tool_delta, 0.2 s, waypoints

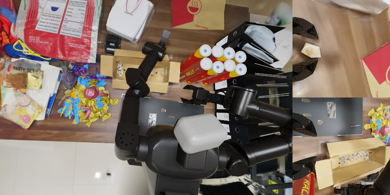R 346 896 92, -42 88 21, 22 -13 97, 55. L 253 1133 491, 20 83 51, 93 0 -37, 54. Camera 1158, 13 99 7, 99 -13 0

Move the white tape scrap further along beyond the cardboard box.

R500500500501500499501 L532500428500500500501
